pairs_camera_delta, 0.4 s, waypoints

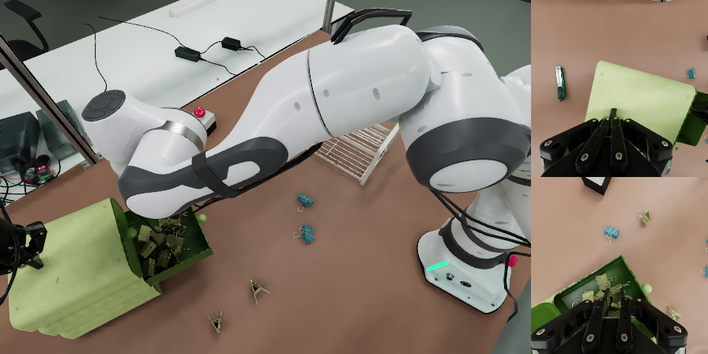R -234 92 712, 1 56 83, 100 2 -3, 25. L -438 164 548, 0 56 83, 72 -57 38, 0. Camera 780, 0 -56 -83

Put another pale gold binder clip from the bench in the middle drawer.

R: position x=-1 y=+3 z=+4 rotation rx=-0.3 ry=-0.2 rz=+0.1 grip=-25 | L: position x=+0 y=+5 z=+7 rotation rx=-0.2 ry=+0.2 rz=-0.1 grip=-1
